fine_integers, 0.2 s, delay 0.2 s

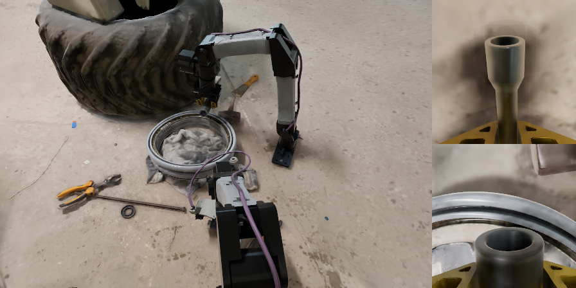R 331 -285 128, 1 -1 -100, -99 -14 -1, 34. L 100 112 28, -3 3 -100, 6 -100 -3, 10. Camera 8 420 799, 25 -60 -76, -92 -38 0
33100,-28507,12764,23700,-20565,272,3393,10003,11183,2771,-31103,-946,386,1019

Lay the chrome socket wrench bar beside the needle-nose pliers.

32423,-27938,14357,23793,-20855,223,0,9999,11188,2758,-31098,-965,367,0
